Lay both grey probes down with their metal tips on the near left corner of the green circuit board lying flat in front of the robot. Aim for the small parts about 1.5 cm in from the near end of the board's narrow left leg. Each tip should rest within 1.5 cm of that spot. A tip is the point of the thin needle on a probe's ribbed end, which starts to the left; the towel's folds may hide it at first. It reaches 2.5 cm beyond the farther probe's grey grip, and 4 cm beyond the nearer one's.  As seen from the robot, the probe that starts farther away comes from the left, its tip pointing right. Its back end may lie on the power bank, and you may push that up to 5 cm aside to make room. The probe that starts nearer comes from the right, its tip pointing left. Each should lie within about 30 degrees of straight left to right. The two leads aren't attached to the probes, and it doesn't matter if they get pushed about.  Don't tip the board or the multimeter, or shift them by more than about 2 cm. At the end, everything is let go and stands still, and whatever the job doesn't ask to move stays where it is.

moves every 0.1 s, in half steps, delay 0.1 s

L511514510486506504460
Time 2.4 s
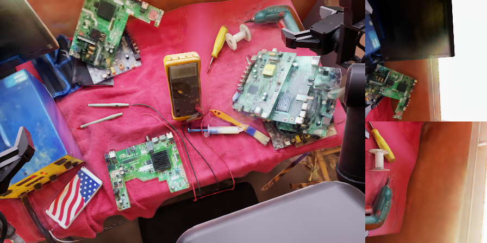C575 R571654354457555571586500551107e594654243 L418626283496527596600502504107e449643161

L523530520472514510460
L531528527468518513460
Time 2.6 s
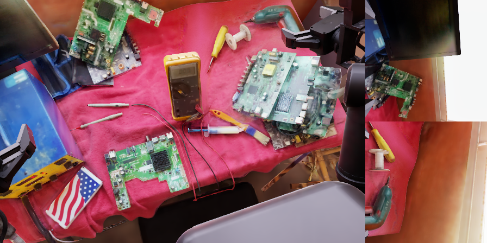C575 R571654354457555571586500551107e594654243 L420629285499537593600505499079e442641164

L529528526467518512460
L527528526467518510470
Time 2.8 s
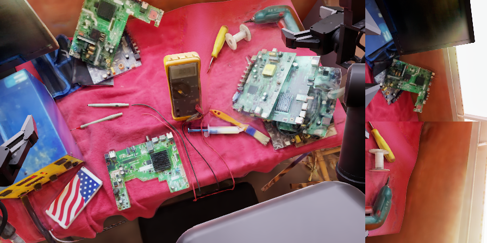C575 R571654354457555571586500551107e594654243 L423633287503549587599509491054e432639171

L525528527469516511482e404456574
L527530528468516513494e409448578
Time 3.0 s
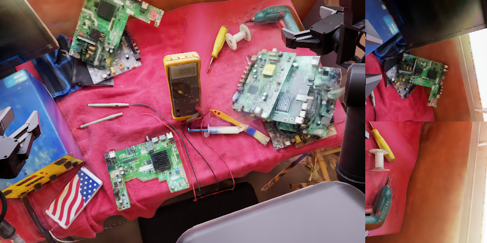C575 R571654354457555571586500551107e594654243 L427636290506559581598511485038e422635178

L522536524467518512500
L522534524467518510500
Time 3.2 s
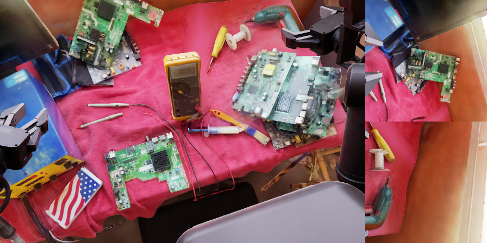C575 R571654354457555571586500551107e594654243 L429641291508569572597513477037e414630187

L522536522467516512500
L517538520467516512500e436406574
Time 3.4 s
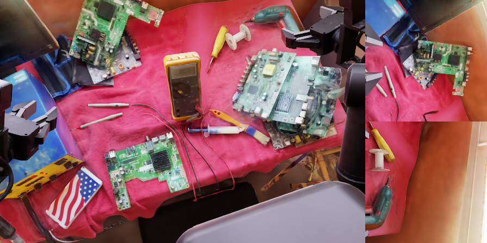C575 R571654354457555571586500551107e594654243 L432644294509577563594513470037e407622195

L517542520465518512500e453412579
L513542517465516512500
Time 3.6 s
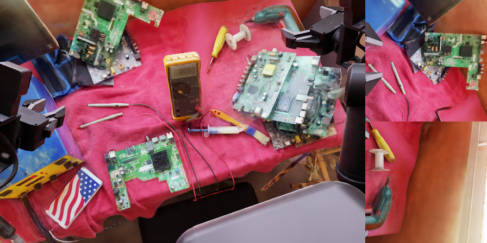C575 R571654354457555571586500551107e594654243 L433648295510583555592512464037e403616201

L514542515467516512500
L513540517467516512500
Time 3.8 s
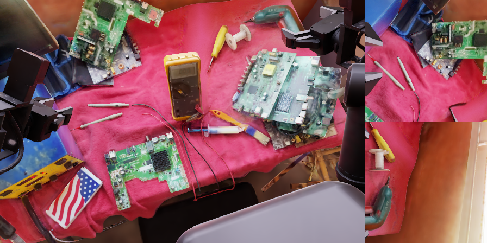C575 R571654354457555571586500551107e594654243 L436654297509591540589511456037e400607213

L513542513466518514500e500426590
L510542514466518514500
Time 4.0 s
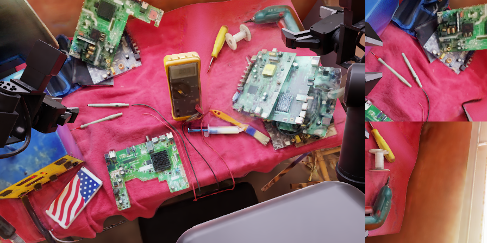C575 R571654354457555571586500551107e594654243 L437659298508596528586508449037e400601222

L506542513466516514500
L505544510466516514500
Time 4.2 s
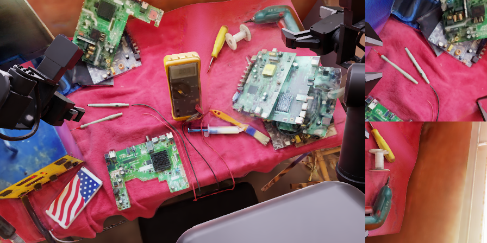C575 R571654354457555571586500551107e594654243 L439663299505599515582504443037e403595231

L503544509468516515500
L506546508482526509500
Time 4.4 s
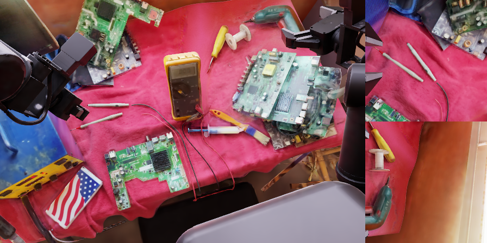C575 R571654354457555571586500551107e594654243 L439667300503600506579501439037e405592238

L504548508494536504500
L504550499497540501500e502470507
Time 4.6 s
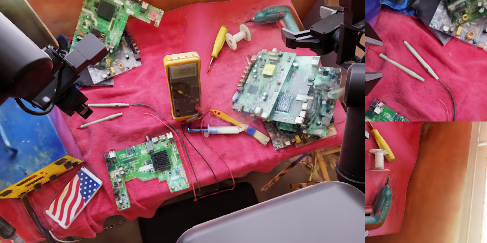C575 R571654354457555571586500551107e594654243 L440671302501600501572500431037e407589242

L505550497499540502500e504474508
L499546497499538504500
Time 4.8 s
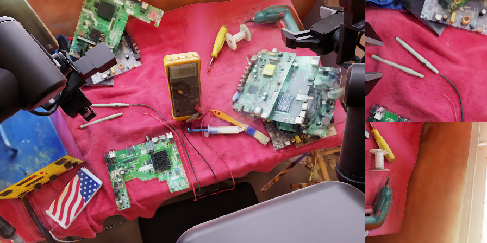C575 R571654354457555571586500551107e594654243 L441677302501600501561500421037e407587243

L501542496497534501500
L501532496497524501500
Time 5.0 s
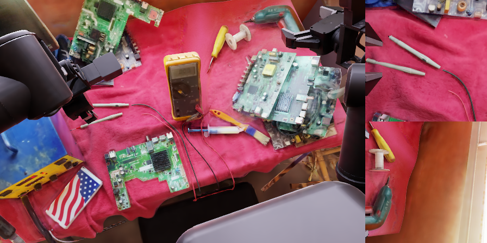C575 R571654354457555571586500551107e594654243 L441681302501600501550501414037e408586243

L501526496499516502500
L502522501500512500500
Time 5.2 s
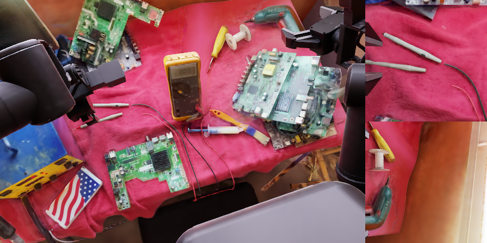C575 R571654354457555571586500551107e594654243 L441685302500600501542501409037e408586244

L501520498498510499500
L499518497499508502500
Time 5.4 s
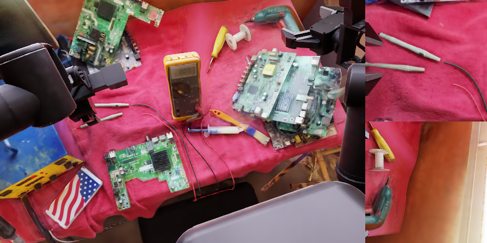C575 R571654354457555571586500551107e594654243 L441686302500600501539501408037e408586244

L501516498499506502500
L503514499498506499500
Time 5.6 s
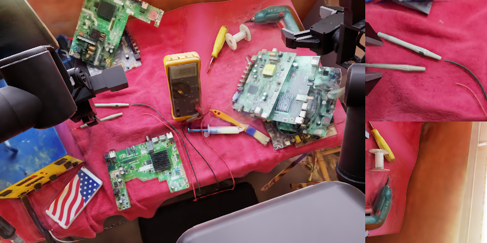C575 R571654354457555571586500551107e594654243 L441687302500600501537501407037e408586244

L501514498498506499500
L499514497500506500500
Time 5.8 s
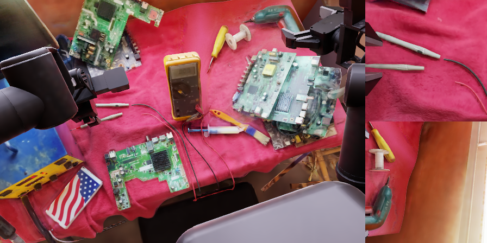C575 R571654354457555571586500551107e594654243 L441689302500600501535500406037e409587245

L501512498
L501506498
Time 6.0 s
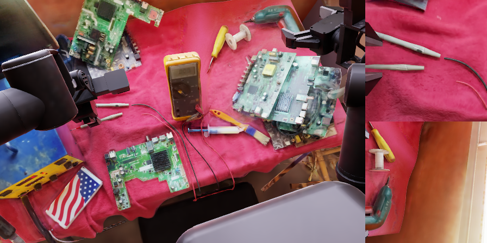C575 R571654354457555571586500551107e594654243 L441690302500600501533501406037e409587245

hold
hold
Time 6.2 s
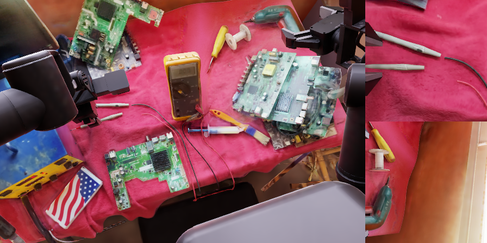C575 R571654354457555571586500551107e594654243 L441690302500600501533501406037e409587245

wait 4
L499504496500502500491
L501508492500502500491
L502510488500500500494
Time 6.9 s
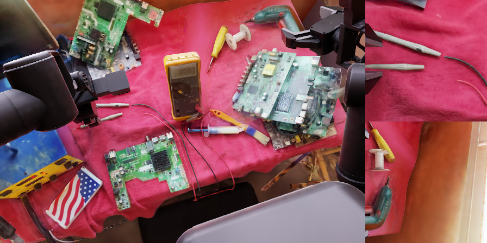C575 R571654354457555571586500551107e594654243 L442691302500600501532501405030e409587245

L501506492
L499504491
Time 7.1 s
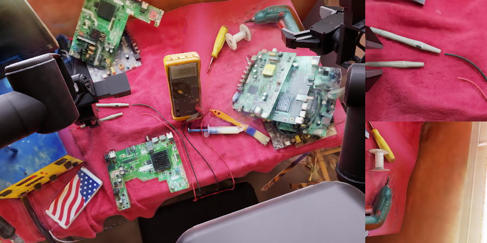C575 R571654354457555571586500551107e594654243 L442691301500600501532501405029e409588245

L499506491
L499508489
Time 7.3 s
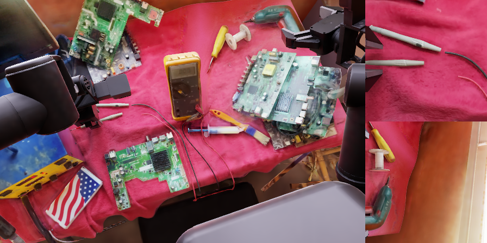C575 R571654354457555571586500551107e594654243 L442692301500600501532501405029e408588244

L499506491
L497508495
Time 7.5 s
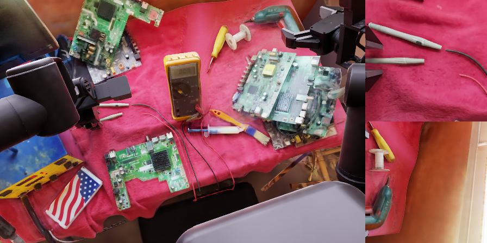C575 R571654354457555571586500551107e594654243 L442693300500600501532501405029e408588244

L499510497
L499512497
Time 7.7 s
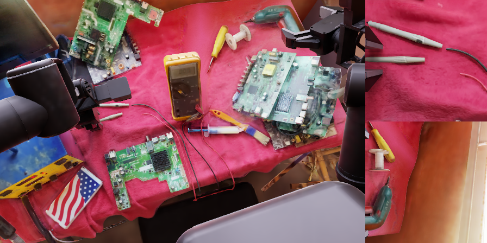C575 R571654354457555571586500551107e594654243 L442694299500600501532501405029e408589244

L500510500
L500508500
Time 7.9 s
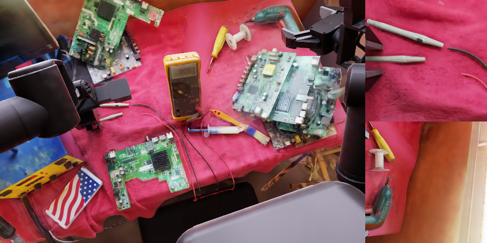C575 R571654354457555571586500551107e594654243 L442695299500600501532500405029e408589244

L500508500
L500508500
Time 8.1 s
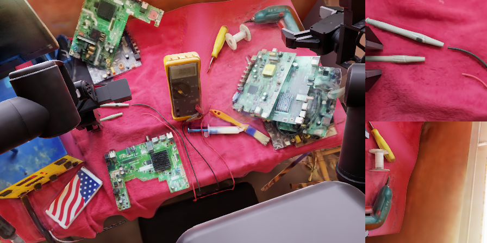C575 R571654354457555571586500551107e594654243 L442695299500600501533500405029e409590244

L500508500
L499508502
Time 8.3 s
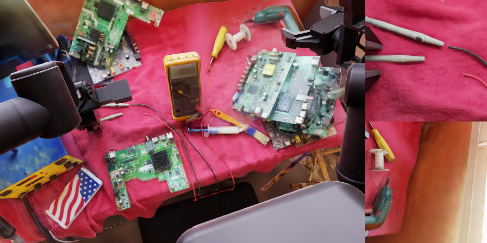C575 R571654354457555571586500551107e594654243 L442696299500600501533500405029e409590244

L499508502
L500500500
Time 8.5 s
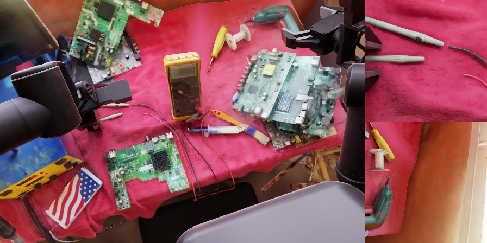C575 R571654354457555571586500551107e594654243 L442696299500600500533500405029e409590244

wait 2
L498498499
L498496499
L499496497
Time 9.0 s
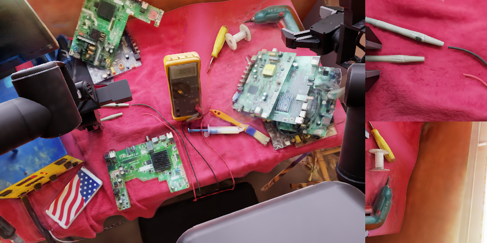C575 R571654354457555571586500551107e594654243 L442696299500600501532500405029e409590244

L498496499500500500472
L497498501500500500472
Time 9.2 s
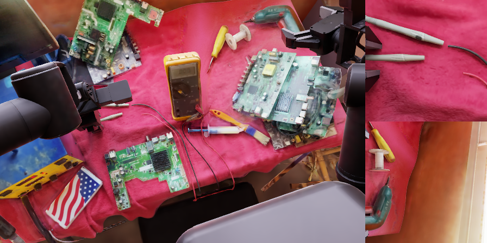C575 R571654354457555571586500551107e594654243 L442696299500600500532500405017e409590244

L497498501500500500483
L497498501500498500491
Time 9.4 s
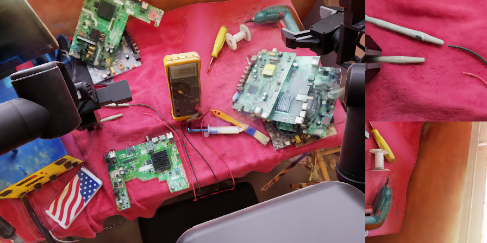C575 R571654354457555571586500551107e594654243 L442696299500600500532500405010e409590244

L497498501500498500491
L497498501500500500491
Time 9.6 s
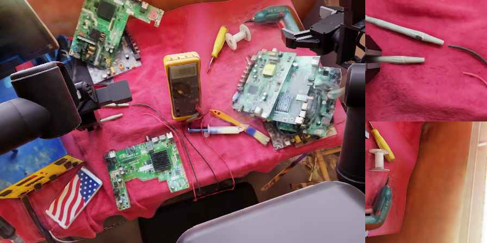C575 R571654354457555571586500551107e594654243 L442696299500600500532500405010e409590244

hold
hold
hold
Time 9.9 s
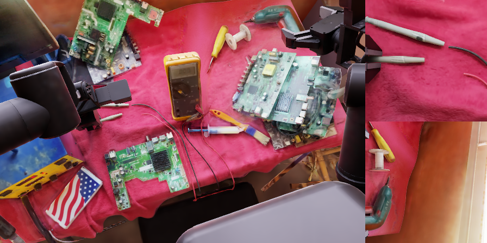C575 R571654354457555571586500551107e594654243 L442696299500600500532500405010e409590244

hold
L508500502
L515500505
L527498509
L532498511
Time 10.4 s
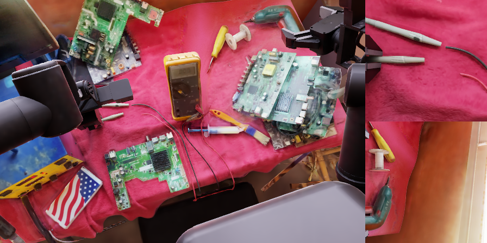C575 R571654354457555571586500551107e594654243 L443696300500600500532500405010e409590245

L529478509
L523458506
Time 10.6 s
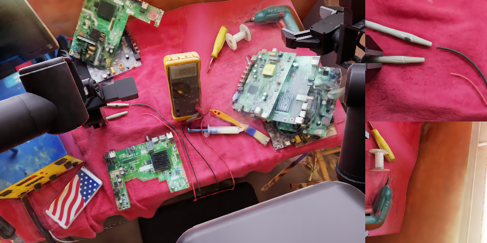C575 R571654354457555571586500551107e594654243 L446695300500600500533500405010e411590247

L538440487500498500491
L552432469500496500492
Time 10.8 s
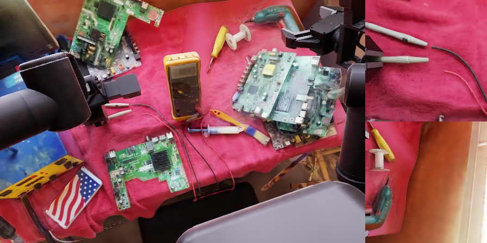C575 R571654354457555571586500551107e594654243 L449689299500600499534499406000e411588247

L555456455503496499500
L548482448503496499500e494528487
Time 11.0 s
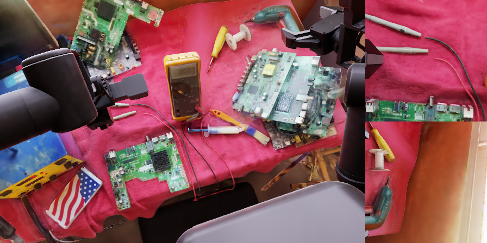C575 R571654354457555571586500551107e594654243 L455683295500600501536501407000e410588247

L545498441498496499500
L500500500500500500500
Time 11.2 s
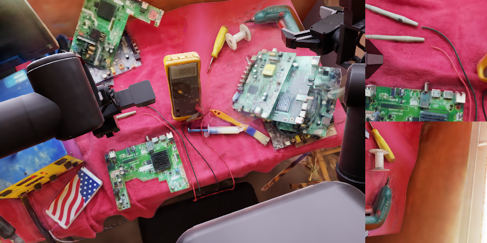C575 R571654354457555571586500551107e594654243 L459683289499600500538500407000e410590246

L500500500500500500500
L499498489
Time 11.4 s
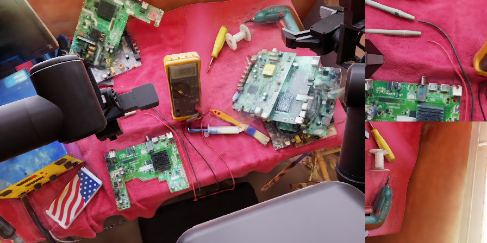C575 R571654354457555571586500551107e594654243 L457683291499600501538501408000e410591246

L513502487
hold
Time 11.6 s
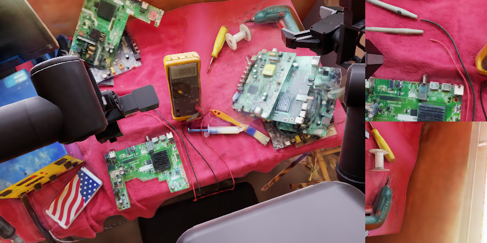C575 R571654354457555571586500551107e594654243 L459683289499600500538500407000e410591245

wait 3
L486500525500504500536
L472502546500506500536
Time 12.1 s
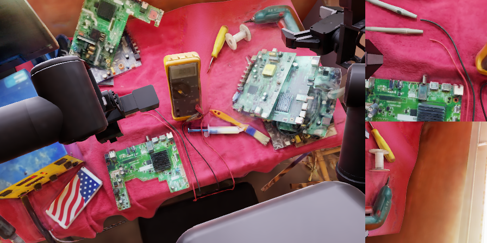C575 R571654354457555571586500551107e594654243 L458683290500600500537500407004e410591246

L467500548502504501528
L481500527500504500509
